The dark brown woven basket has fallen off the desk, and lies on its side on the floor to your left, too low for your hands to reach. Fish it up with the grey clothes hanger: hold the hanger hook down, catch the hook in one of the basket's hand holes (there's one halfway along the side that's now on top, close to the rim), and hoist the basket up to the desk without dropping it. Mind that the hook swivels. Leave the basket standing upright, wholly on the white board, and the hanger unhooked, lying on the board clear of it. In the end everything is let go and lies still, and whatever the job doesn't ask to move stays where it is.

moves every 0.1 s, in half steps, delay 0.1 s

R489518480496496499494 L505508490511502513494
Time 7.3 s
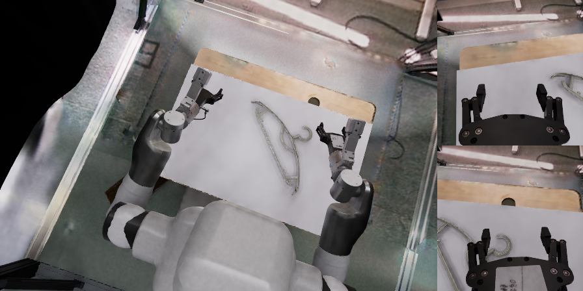C578 R596739315515557581598501481070e578731188 L493737351540556573588500452070e426730243

R479538463492494501494 L510516480521506527495
R476550451488492502491 L519522467521510531491
R473550450488492502494 L516522465521510531494
R475548449489492499492e522474444 L516520465523510530491
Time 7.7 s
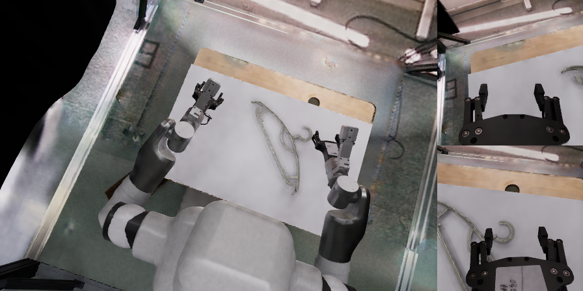C578 R592746308511562578599501485062e578729182 L494740348532552579584522451063e421728242

R475550449489492499494e524470446 L515524461523510532494
R474552447487490500491 L515524461521512533490e462478506
R471550449488490502494 L515524461521512531493e464478512
R471548449487492500491 L509522463523514530491
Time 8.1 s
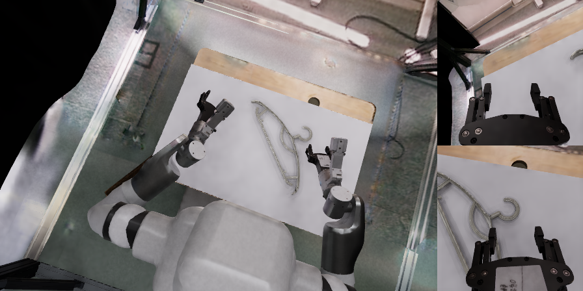C578 R587756299507567574600501490052e581724172 L497743342527545585573548452052e414725242

R472550448487492500494 L511522463523514530494
R474546454490492501491e519470467 L507524464520512529491
R479540461490494501494e521472474 L508522468516512524493
R482532466492494501500 L505516475513510519500
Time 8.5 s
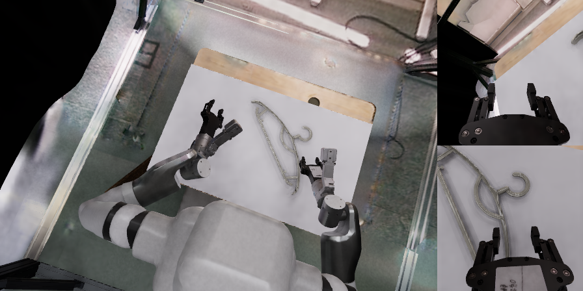C578 R582764290503572569600501495042e583719165 L498746335526536590557569456042e409722244

R489520480496496499500 L502510487508504510500
R492518482496498499495 L501506489507504508495
R492516484496498499495 L501506489508504510495
R492518482 L501506489508504510500
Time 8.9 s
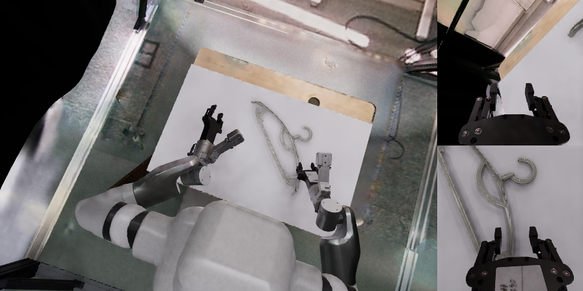C578 R580768286501575567600501498037e585717163 L499748332527532591549576458038e408720245

R493514485496498501500 L501506491507504508500
R493514485e513488496 L500504494506504506500
R496512489496498499500e516488497 L502504493504504507500
R496514487 L500502494504502507500
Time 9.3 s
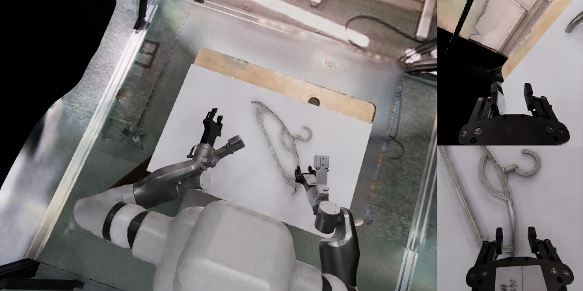C578 R579770283500576565600501499035e586715161 L499749330527530591544581461036e407720245

R494514489498496501500 L500502494506502506500
R498510492
R500506494
R501502497
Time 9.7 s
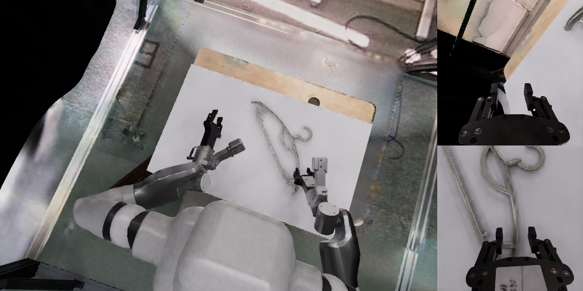C578 R578772282499576565600501500035e587714161 L499750329527528592541583462036e407719245

hold
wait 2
R504528513496500506500
R507554527494500513500
R507544527495500510500
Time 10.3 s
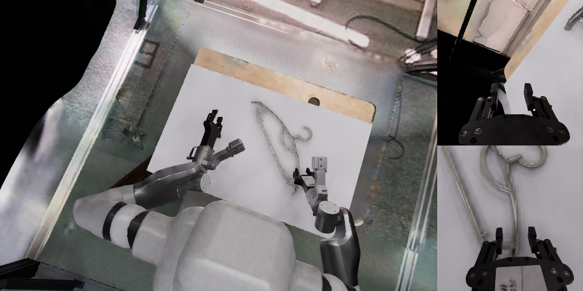C578 R578776283496578563600504501035e588715163 L499750329528528592541583462036e406719245

R503540528
R496546533
R496542527501500502489
R496524520501500502489
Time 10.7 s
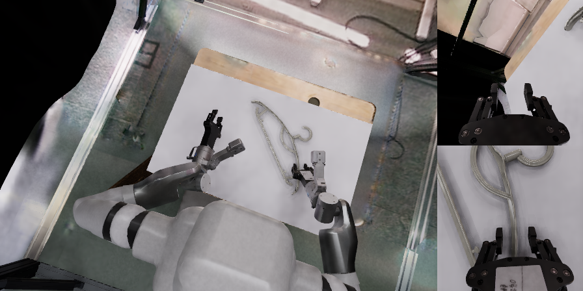C578 R579785288494578562600507501034e588719169 L499749329528528592541583463036e406719245

R499510511500500500468
R497502505500500500474
R499500503502500499485
R499500503502500499489
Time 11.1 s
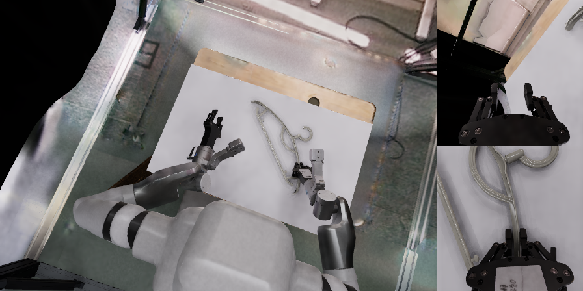C578 R579787290494578562600507501011e588720171 L499749329528528592541583463036e406719245

R498502501500500500489
R497502499498500501489
R478484516499490504490 L502506487508506510500
R457466531501480510490 L502512474517512520500
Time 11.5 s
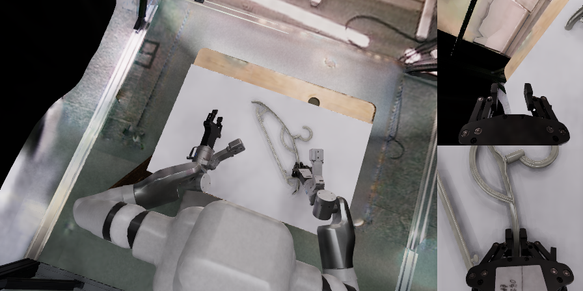C578 R578787290492578562600508502011e588721172 L499749329528527592540584463036e406719245

R464466533504484507490 L503518476512510517500
R465466535504484507490 L502518474512510517500
R450468535503480510490 L501514472520512521500
R465470535504484505490 L500518475514510518500
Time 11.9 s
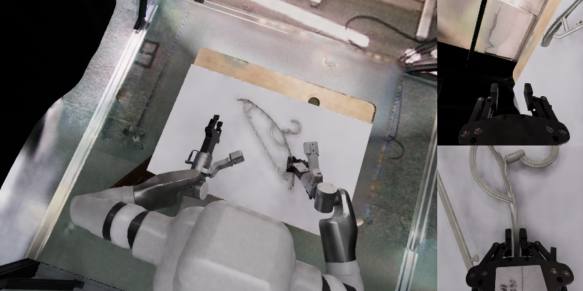C578 R569781296479577561598515515011e591721178 L500751324532520593526592472036e405717247

R463476533502484506490 L500518475514510518500
R451476537501480510490 L501512472519512519500e494496494
R461476534502484508490 L500516475514510517500e495498491
R459478535504484507490 L498522473512510517500
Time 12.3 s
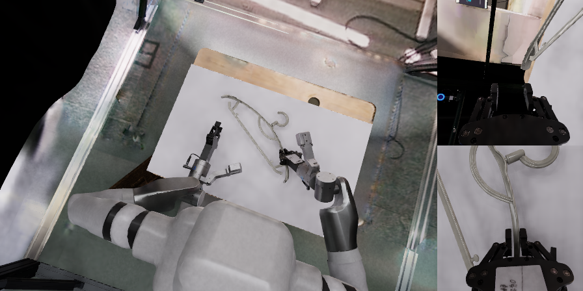C578 R560777302468575558594520527011e594722186 L500753319537512592512598483036e403716247

R447480536503480510490 L498520469517512520500
R455482536502484508490 L498518475514510517500
R456482538502484506490 L499516477516510516500
R450484535502482508490e512496557 L497512478518510515500
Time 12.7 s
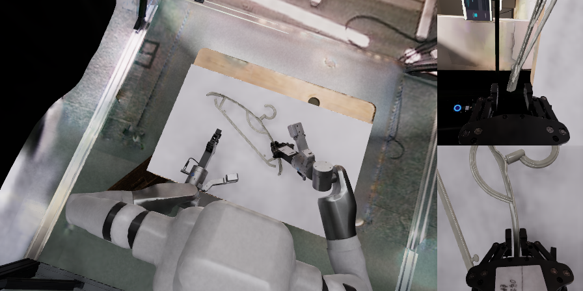C578 R551774308457572554589525538011e596723195 L500756314543507590499600493036e402715247

R453484536502484508490e512494555 L496518476516510516500
R478492522501490504490 L498510488509506510500
R480492517501492504490 L499508490506504506500e498500486
R478494516501492504490 L499504490508506506500e499502484
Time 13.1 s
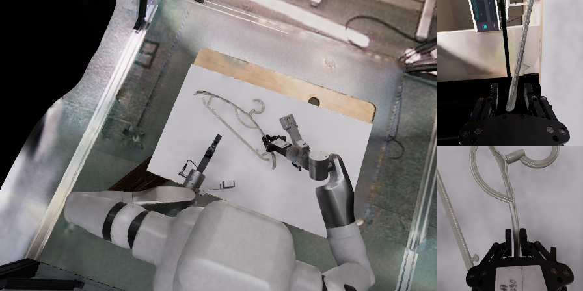C578 R543772313449569550584529546011e597722203 L500758310548501588491600504036e402715248

R475492519503492503490 L496512489506504506500
R480494517503494503490 L495510491506502506500
R483494514501494502490 L498506492506502504500
R487496513 L499506492504502505500
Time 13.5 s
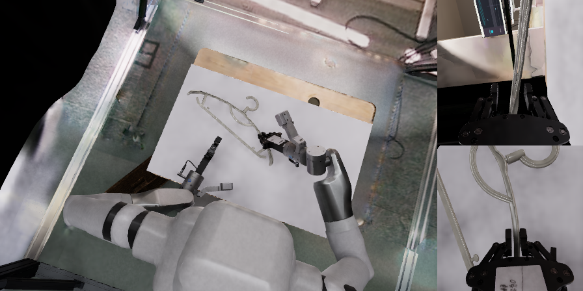C578 R539771315444568548581530551011e597722207 L500759309551498586487599510036e402715246

R487494513501496502490 L499506492504502505500
R486496509501496504490 L500506494503502503500
R489496510503496501490 L498504494503502503500e499500485
R492496507 L499502496e499500484
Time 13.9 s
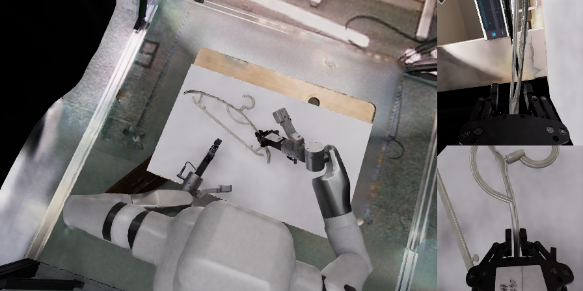C578 R536770317442567547579531553011e596722210 L500759307553497585485598513036e402715246

R497496505 L497506499
R499498503 L498504501
hold
hold
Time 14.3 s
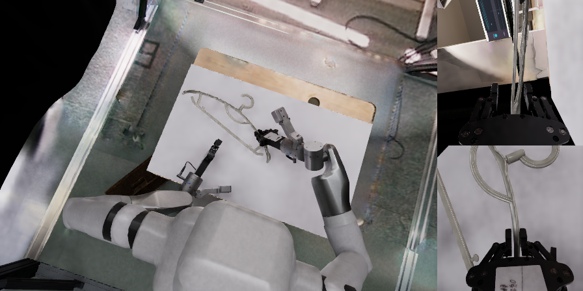C578 R536770318442567547579531553011e596722211 L500760307553497585484598514036e402715244

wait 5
L511506528
L521510550
L517502547
L517496539
L519496534
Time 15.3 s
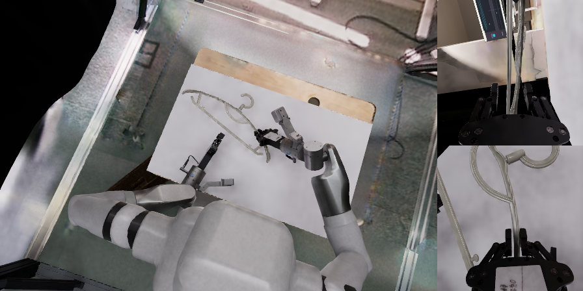C578 R536770318442567547579531554011e596722211 L503762314553498585484598513036e404717247

L521494533
L517494526
L513494521502502499495
L512496517502502499495
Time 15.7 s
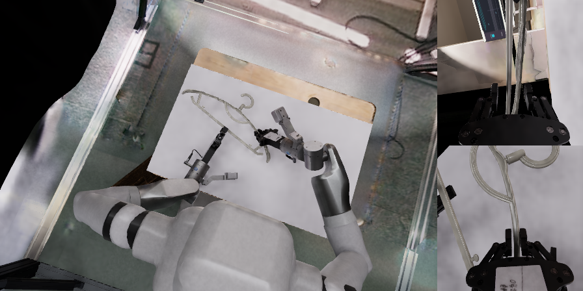C578 R536770318442567547579531554011e596722211 L506761319553498585484598512035e407719249

L509496516
L509496516
L509496516
L509496514502500499493
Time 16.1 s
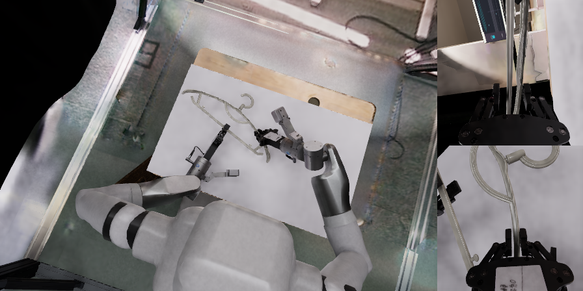C578 R536770318442567547579531554011e596722211 L508761322553498585484598513032e408720251

L508496512502500499493
L504496507500500500470
L501496504500500500474
L501494502502500499485
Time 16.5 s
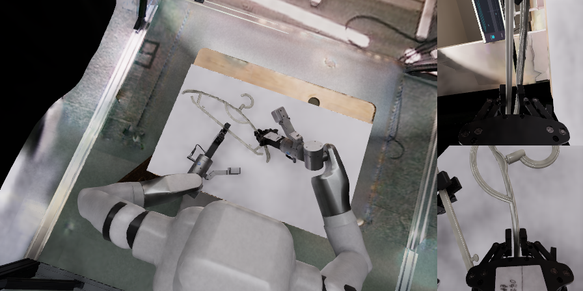C578 R535770318442567547579531554011e596722211 L509761323553498585484598512011e409720252

L501496502502500499494
L501496502502500499494
L501498502502500499494
hold
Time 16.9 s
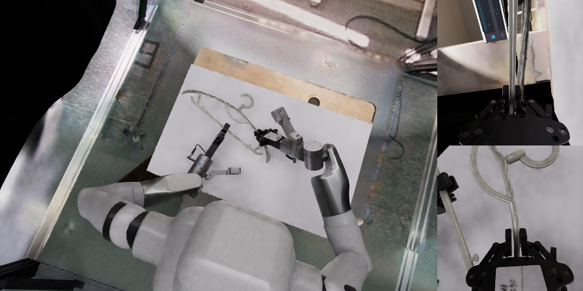C578 R535770318442567547579531554011e596722211 L509761323553497585484598513007e409720252

hold
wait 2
R500500500499500503521
R500500500499500503521
R503500501500500500517
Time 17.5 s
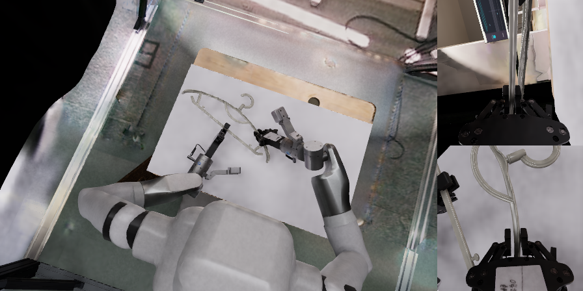C578 R535770318441566546578532554020e596722211 L509761324553497585484598513007e409720252

hold
hold
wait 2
R517480486
R535460472
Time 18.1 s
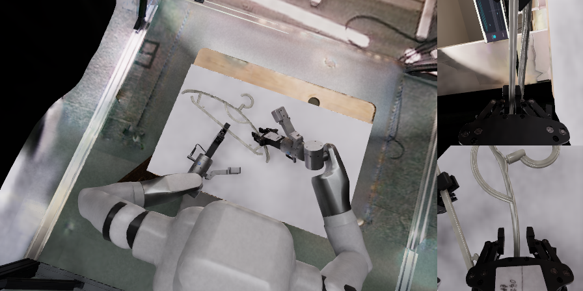C578 R536769317441566546578532554030e597722211 L509761324553497585484598513007e408719252

R544462475501504497500 L473496507499512509494
R541474482501508497500 L446494514498524520494
R535480486499510498500 L423494521499524523494
R537480486501510497500 L425492521499520517494
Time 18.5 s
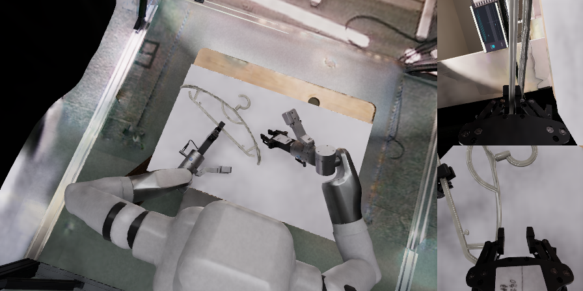C578 R544763314444567549581530551030e601720205 L502761325562502579479597514007e401712255

R538480488501510497500 L427492520499518515494
R537484486501510497500e519484475 L427490520500512513494
R538484488501510497500e521482474 L427490520501508508494
R540486487501510496500 L428494517500508506494
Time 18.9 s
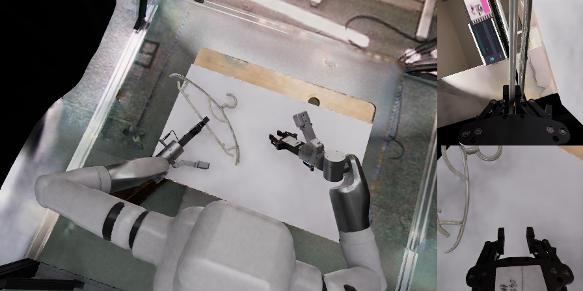C578 R551758312449567554585528545030e603718200 L488759329570509571472595516007e391697259

R540486487499510496500 L424500519
R540486487499510498500 L422500519501500502494
R542486488501510497500 L423502517
R542488486501510496500 L423502515497496499494
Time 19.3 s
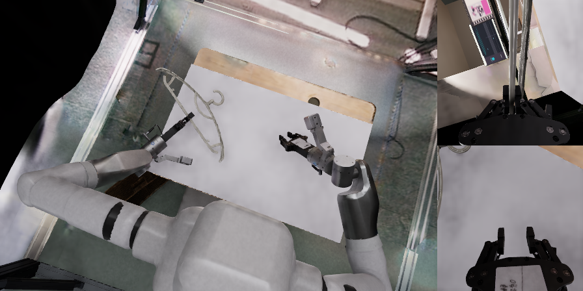C578 R560755310454568558588526539030e605715195 L474757332572509569472594517007e387688260

R540490487501512496500e518478473 L421502515496494495494
R540490487501512497500e519476475 L425504514496494495494
R542492486501510496500 L423506515496494495494
R541494489501510496500 L423506515496494493494
